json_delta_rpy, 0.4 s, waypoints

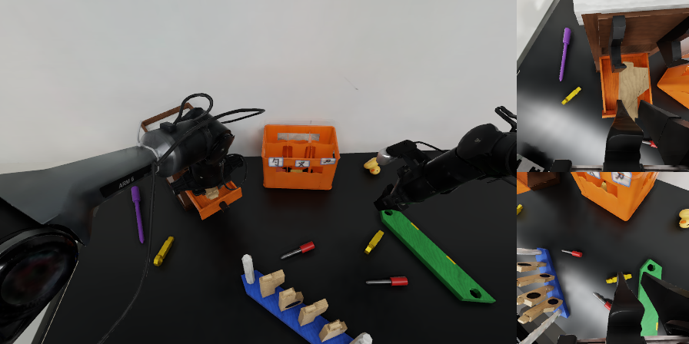R 363 -217 127, 21 37 -90, 52 -83 -21, 28. L 394 161 163, 31 16 -94, 48 -88 0, 27. Camera 27 36 628, 65 3 -76, -1 -100 -4

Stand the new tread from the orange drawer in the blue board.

{"right": {"position": {"x": 8.4, "y": 55.8, "z": 33.9}, "rotation": {"roll": 7.7, "pitch": -1.5, "yaw": 3.3}}, "left": {"position": {"x": -3.4, "y": -13.6, "z": 11.3}, "rotation": {"roll": -2.8, "pitch": -1.8, "yaw": -11.0}, "grip": 0.17}}
